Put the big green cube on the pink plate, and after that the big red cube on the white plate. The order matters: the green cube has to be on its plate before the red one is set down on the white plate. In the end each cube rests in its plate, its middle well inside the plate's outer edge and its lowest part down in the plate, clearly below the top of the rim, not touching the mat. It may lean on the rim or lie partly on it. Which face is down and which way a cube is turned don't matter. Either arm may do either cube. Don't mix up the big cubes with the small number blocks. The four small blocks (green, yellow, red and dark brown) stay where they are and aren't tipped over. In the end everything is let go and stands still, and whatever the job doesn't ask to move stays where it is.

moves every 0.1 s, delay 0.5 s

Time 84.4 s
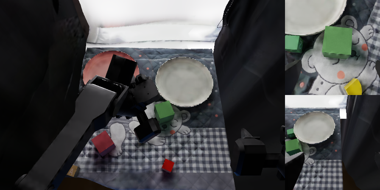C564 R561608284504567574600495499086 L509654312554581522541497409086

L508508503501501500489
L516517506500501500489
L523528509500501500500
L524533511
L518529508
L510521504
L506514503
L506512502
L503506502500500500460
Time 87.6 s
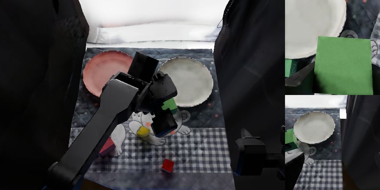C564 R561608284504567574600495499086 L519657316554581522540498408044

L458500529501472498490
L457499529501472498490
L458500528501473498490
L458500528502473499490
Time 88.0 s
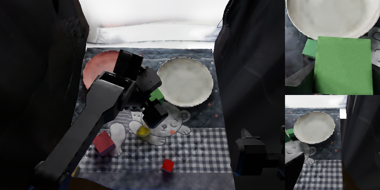C564 R561608284504567574600495499086 L506658327546580538566498425044

L459507528502476499490
L459514528501480499490
L473521519500490499490
L484523511500497500490
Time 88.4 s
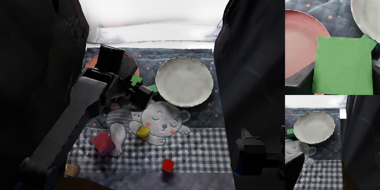C564 R561608284504567574600495499086 L489657340530579554589498455044

L494520505
L498516503
L500507501
hold
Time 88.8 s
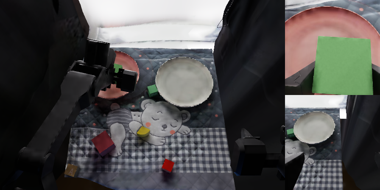C564 R561608284504567574600495499086 L473663351514578561598498481044

hold
hold
hold
hold
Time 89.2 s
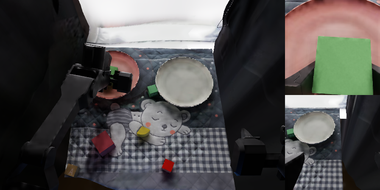C564 R561608284504567574600495499086 L472669352514578561598498480044

L500499500500500500540
L500499500500500500540
L500500501500500500540
L500499501500500500519
R487505500500498500500 L499489492
R475510499499495500500 L496481482
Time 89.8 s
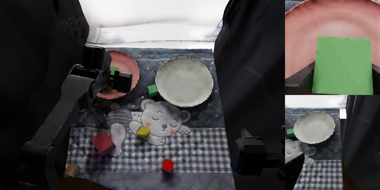C564 R561608284504567574600495499086 L472669352514578561598498480045

R456520499498491499500 L491467469
R445524499498488499500 L487457460
R437528499497487498500 L483457453502497499500
R437527499497487498500 L479459451504496499500
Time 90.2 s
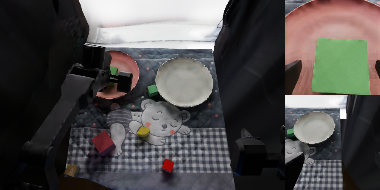C564 R560608284504567574600495500086 L472668351514578561598498480086

R436527498497486499500 L476462449505495499500
R437527498497486499500 L475460449505495499500
R436527498497486499500 L475461449505494499500
R436526499498486498500 L475462450504494499500
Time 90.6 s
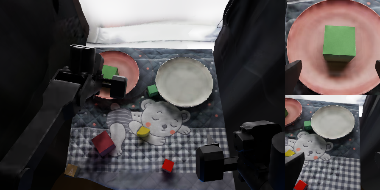C564 R539617284493569572599494515086 L467652336514577562598498480086

R437528499498486498500 L475461450504495499500
R438530499497486499500 L476461449505495499500
R442536499497487499500 L475461449505495499500
R446540499498488499500 L476461450504494499500
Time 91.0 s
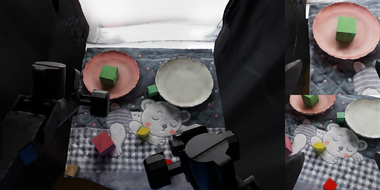C564 R513629284481573566594493534086 L457635317511572568599497487086

R459535499499493499500 L479467457503495500500
R471528500 L484474465503497500500
R486515500 L491486482
R496505500 L498495495
